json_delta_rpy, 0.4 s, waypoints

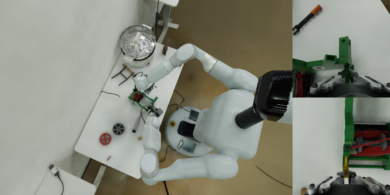R 622 -107 54, 26 -7 -96, 27 96 0, 10. L 438 -34 37, 21 -57 -80, -88 25 -41, 10. Camera 390 213 1336, 9 -21 -97, -93 -37 0

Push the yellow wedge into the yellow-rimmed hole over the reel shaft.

{"right": {"position": {"x": -14.2, "y": 4.0, "z": -1.0}, "rotation": {"roll": 0.0, "pitch": 0.0, "yaw": -0.2}, "grip": 0.00}, "left": {"rotation": {"roll": 0.0, "pitch": -0.1, "yaw": 0.0}, "grip": 0.00}}
